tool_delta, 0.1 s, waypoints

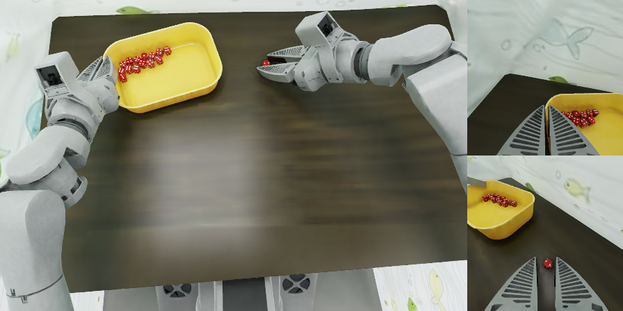R 97 618 386, -57 71 41, 59 1 80, 33. L -263 586 365, -6 52 85, 97 -15 16, 5. Camera 640, 3 97 26, 100 -3 0

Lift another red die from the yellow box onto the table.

R514501487500500499501 L500500500500500500495
